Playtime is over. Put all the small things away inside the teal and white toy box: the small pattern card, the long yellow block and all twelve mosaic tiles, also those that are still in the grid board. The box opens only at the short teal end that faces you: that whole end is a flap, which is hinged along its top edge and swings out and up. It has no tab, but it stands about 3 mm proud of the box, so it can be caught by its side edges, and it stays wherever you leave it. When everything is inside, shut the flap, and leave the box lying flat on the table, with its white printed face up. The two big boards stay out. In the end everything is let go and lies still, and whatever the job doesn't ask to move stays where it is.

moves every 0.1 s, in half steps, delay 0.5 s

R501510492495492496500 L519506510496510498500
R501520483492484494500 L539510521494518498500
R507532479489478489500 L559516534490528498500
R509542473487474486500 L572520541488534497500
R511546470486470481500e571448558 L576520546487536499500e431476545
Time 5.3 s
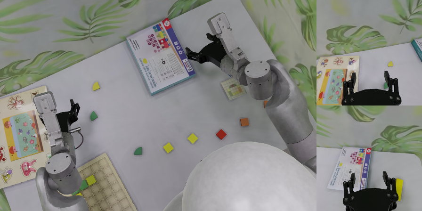C575 R530738362452559565580500559071e611728264 L430740313473559576595502533071e464728191

R509546469486468481500e571438567 L576520546485536500500e428472552
R512550472490468478500 L573522544486536503500
R512552472490470478500 L574520547487536501500
R510554472491470481500 L574522545486536503460
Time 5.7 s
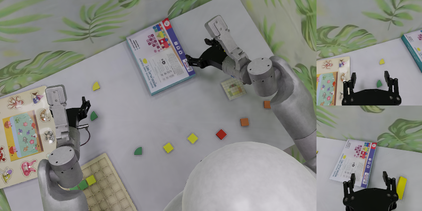C575 R530743358447565554572501569071e617724268 L440742318486563576598501518071e459726195

R508556475493470482500e526440566 L572520546487536505460e450458581
R509560480494474482500e516450559 L573524544487538505460e453452584
R512556488496478483500 L570524545489538506469
R505544493498488490500 L571526548488536508481
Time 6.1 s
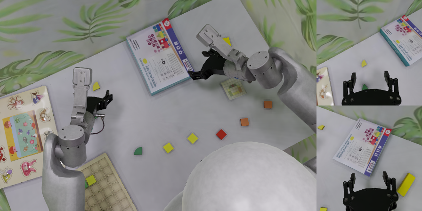C575 R531753350446577535555501583071e629714279 L456747327506571571600500492071e447721205

R503532499500494496500 L575526547488536508492
R499516497 L575528547488536508500
R499506497 L574532547490536509500e514444604
L563536542492530508500e522450590
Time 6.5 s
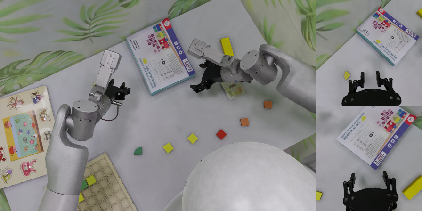C575 R532765344451585520538501593071e633705290 L472752335522577559594500466023e439714221

Re503488512 L548536536492526508500
Re503486512 L530534521495516507500
R502498505 L516528513498508504500
L507518503
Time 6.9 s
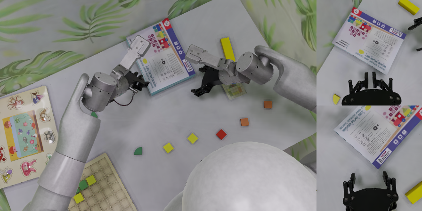C575 R533771344453587517533500594071e632703292 L488759344533583545582499442010e439706240

L502506501
hold
hold
hold
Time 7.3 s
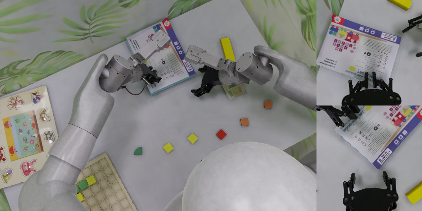C575 R533771344453587517533500594071e633702293 L497766349535586536572500431010e443699253

hold
hold
R498526499 L501506498500502500500
R499550497 L502512494
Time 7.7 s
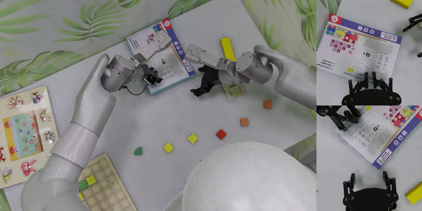C575 R533770344453586517533500594071e633702293 L498767350536586536571500430010e444699254

R496556494 L502516496
R493548491 L501518498
R491526492 L498514499
R490508493 L501512498
R490502493 L500512496
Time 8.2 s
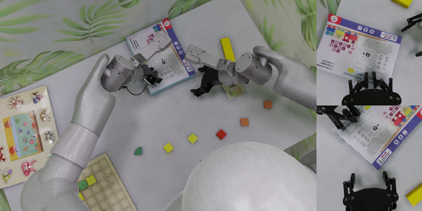C575 R532773344453586517533499594071e632703293 L498768350536586536571500429010e444699254

R492500494 L501514494
R495500491 L499512491
R496500490 L496514490
R497500488 L497518486
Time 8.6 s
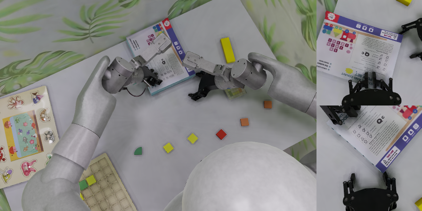C575 R531781343453586517533500594071e630705293 L498770349536586535571500429010e445700254

R497500486e505492504 L496522483
R500500485e507490505 L496520485
R502498486 L496520485
R503498488 L496520485
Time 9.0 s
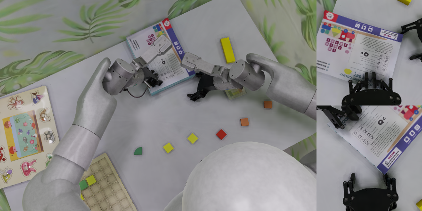C575 R531781343453587518534499594071e630706293 L498771349536586536571500429010e445701253

R506498492 L496520485
R509500499 L496520485
R510500507 L496520485
R502502512 L496520485
